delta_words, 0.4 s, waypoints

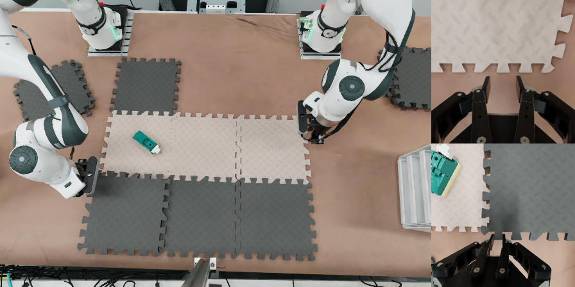R -484 963 181, -1 100 3, -6 3 -100, 25. L 369 967 366, 2 100 -1, 3 1 100, 42. Camera 1041, -1 95 32, 100 1 0

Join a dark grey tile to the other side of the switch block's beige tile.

R left 2 down 10 away 2 tipaway 0 close 25 L right 0
